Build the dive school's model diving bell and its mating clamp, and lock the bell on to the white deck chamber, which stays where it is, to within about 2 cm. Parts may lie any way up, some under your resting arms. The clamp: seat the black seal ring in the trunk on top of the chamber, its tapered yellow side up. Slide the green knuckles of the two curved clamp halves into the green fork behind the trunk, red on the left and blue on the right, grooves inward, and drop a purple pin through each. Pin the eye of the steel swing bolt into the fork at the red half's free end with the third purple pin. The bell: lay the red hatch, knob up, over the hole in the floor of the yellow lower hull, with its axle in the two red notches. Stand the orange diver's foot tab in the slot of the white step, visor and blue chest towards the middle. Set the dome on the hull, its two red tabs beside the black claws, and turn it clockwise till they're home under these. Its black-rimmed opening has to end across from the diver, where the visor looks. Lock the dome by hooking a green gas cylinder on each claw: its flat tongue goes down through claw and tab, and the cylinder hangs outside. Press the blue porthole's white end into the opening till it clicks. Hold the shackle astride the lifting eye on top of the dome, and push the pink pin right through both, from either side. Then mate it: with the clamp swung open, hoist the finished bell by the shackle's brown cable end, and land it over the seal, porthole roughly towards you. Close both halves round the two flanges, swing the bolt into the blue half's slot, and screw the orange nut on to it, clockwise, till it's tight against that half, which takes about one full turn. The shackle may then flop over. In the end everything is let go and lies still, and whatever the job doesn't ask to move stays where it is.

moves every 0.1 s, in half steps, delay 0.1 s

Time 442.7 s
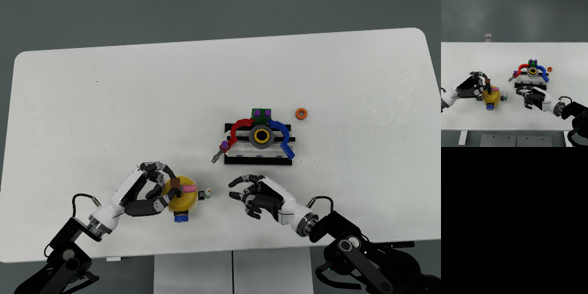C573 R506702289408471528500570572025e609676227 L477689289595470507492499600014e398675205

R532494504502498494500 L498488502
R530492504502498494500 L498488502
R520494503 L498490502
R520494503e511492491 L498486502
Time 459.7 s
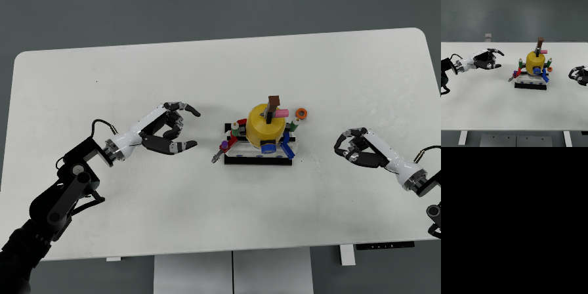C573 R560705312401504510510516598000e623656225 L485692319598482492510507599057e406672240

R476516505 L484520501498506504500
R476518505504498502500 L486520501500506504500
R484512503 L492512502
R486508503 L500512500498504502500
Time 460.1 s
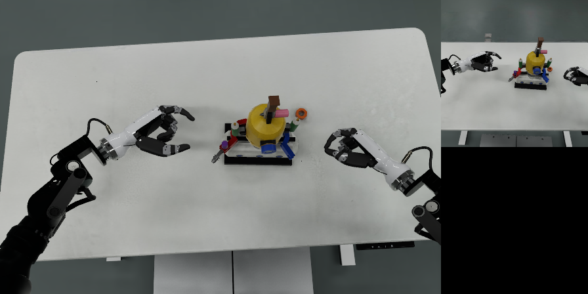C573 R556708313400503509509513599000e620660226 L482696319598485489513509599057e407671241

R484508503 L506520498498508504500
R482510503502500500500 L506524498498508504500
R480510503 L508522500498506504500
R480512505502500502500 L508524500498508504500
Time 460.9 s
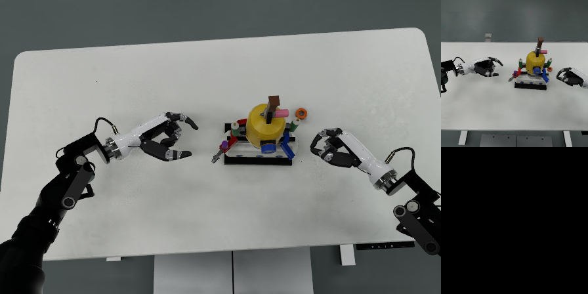C573 R549711314400502509509510599000e617665229 L483707318598491480521514597057e412672246

R484504501 L524508493500504500500
R478502501 L529510492498504502500
R480502503 L528510494498504502500
R480502503 L526510494
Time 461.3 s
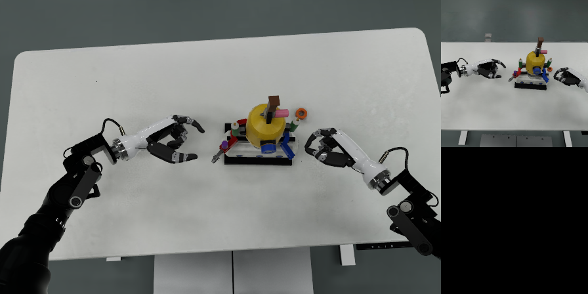C573 R546712315400503509509510599000e616666229 L487710316597492478523515596057e414673246

R480502499 L527506490
R480502497 L527502486
R480502497 L527500482
R478502493502502500500 L521500483
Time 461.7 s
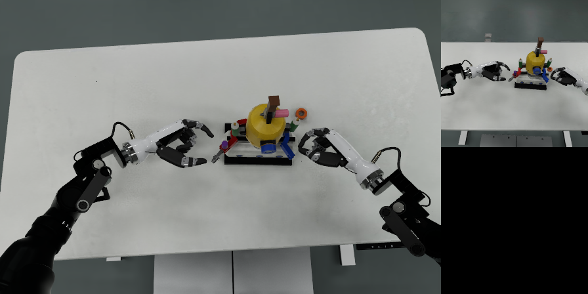C573 R542712315400503509509510599000e615667230 L492711314597493477523515596057e415675246

R475500488502506500500 L517498487
R477504485498506502500 L510498493
R477504485498508502500 L513498489
R475504484498512500500 L517498485500494500500
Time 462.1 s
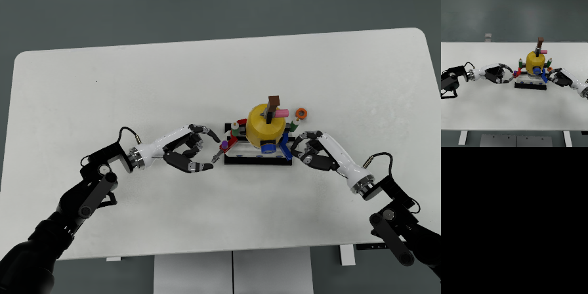C573 R538712313401503514514508599000e614669229 L495711311597492477524515596057e414676244

R471504482498512500500 L519496483500492500500
R471502484498510502500 L519498481500492498500
R471502486498510502500 L519498481500490498500
R471504488498512502500 L521498479498490500500
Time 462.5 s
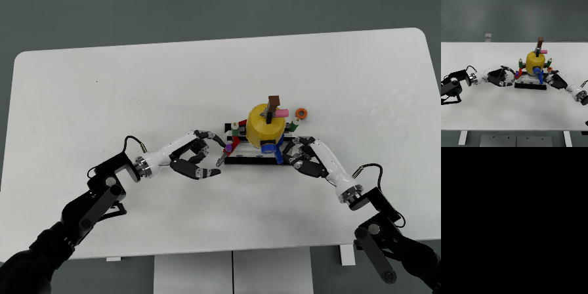C573 R532712311403503522522509597000e613672227 L500711308598493484517515597057e413678240

R475502490498510502500 L523498481498490500500
R478502493498508502500 L523498483500490498500
R482502495500506500500 L525498483500490498500
R488502495e487520485 L517498487500494498500
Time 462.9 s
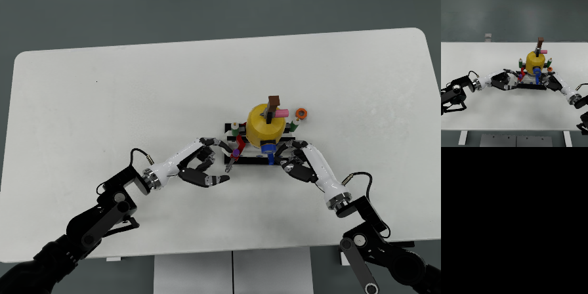C573 R528712310404503528529509595000e610675227 L504711305599493492509515598057e412680236

R490502497498504502500e487522483 L517498489500496498500
R489510491496504502500 L518500493500494500500e504504498
R488506493 L523498489498492500500
R490502497498504500500 L521496491500494498500
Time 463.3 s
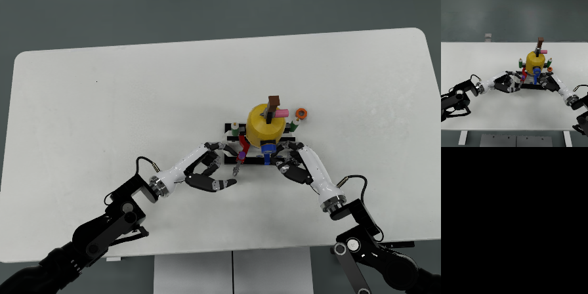C573 R527712309405502530530509595000e608678225 L507711303600493496505515599057e413682235

R494502498e485518483 L515498491
R494500498e487520481 L514500493500496498500
R496510492 L514498495500494500500
R498506496 L516498493
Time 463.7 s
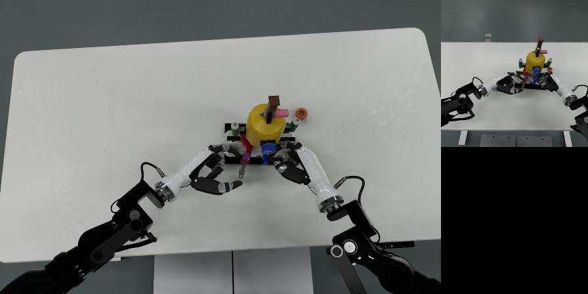C573 R526711309405503532532509594000e607680223 L509711302600493500502515599057e414683234

R500504498 L514498495500496500500
R500504498 L512500497
Re491512485 L510500495498498498500
Re491512485 L510500497
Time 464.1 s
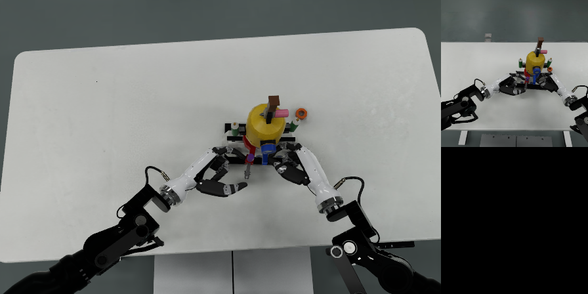C573 R526711310405503532532509594000e606681223 L512711301600493502499515599057e415684233

R498506496 L510500497500498500500
L510498497500496500500
L510498497
L510498497
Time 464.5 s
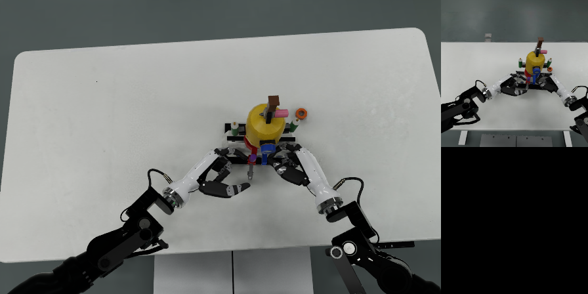C573 R525712309405503532532510594000e606682221 L513711301600493505496515599057e416685232

L508500496500498500500
L508500498
Re493508490 L510500497500498498500
Re493510490 L510500497
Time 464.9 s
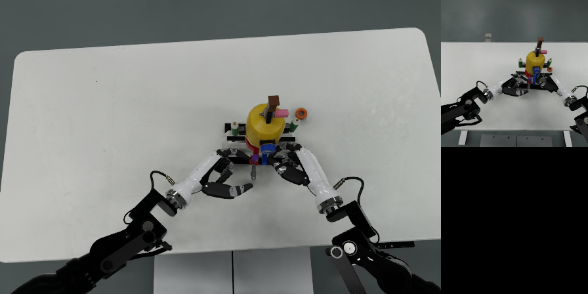C573 R526712309405503532532509594000e605682221 L514711301600493506495515599057e417686232

R498504496 L508500496500498500500
L508500498
L508500498500498500500
L506500498
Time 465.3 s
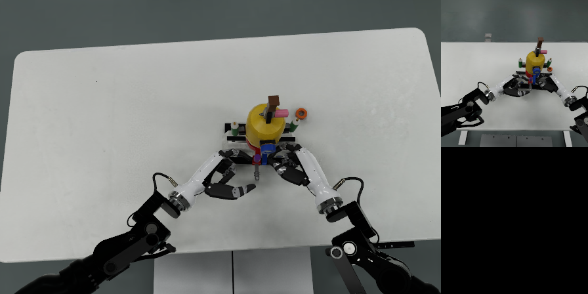C573 R525712309405503532532510594000e605683220 L516711301599493508493515599058e418686232

L504498498
hold
hold
hold
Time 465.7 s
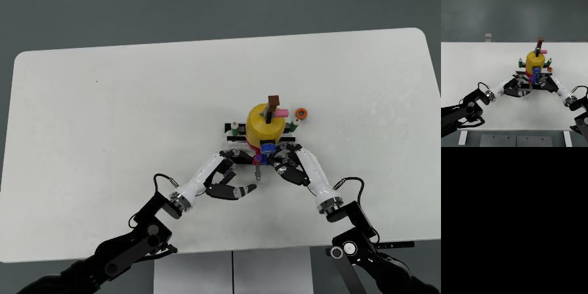C573 R526712309405503532532510594000e605682219 L516711300599493508493515599058e418686232

R510498499 L490498501500500498495
R520498495 L478498505500500498495
R526500494 L467500508
R520502495 L476500507
R522500493 L480500507496500500500
